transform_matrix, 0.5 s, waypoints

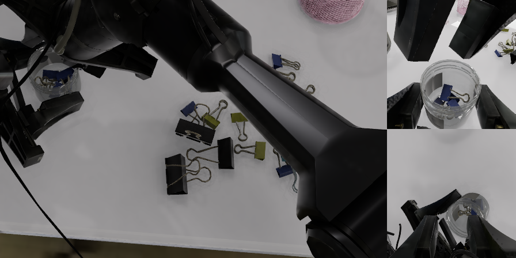R 363 120 90, 18 43 -89, -23 -86 -46, 29. L 353 126 28, 50 -76 -41, -83 -56 2, 50. Camera 10 1 853, 34 -3 -94, 5 -100 5
right matrix: 0.958 -0.226 0.176 0.363 -0.281 -0.859 0.428 0.120 0.054 -0.459 -0.887 0.090; gripper: 0.029
left matrix: 0.245 -0.828 0.504 0.353 -0.326 -0.560 -0.762 0.126 0.913 0.023 -0.407 0.028; gripper: 0.050

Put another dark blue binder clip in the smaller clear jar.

right matrix: 0.987 0.125 0.097 0.348 0.103 -0.973 0.208 0.029 0.121 -0.195 -0.973 0.084; gripper: 0.030
left gripper: 0.044
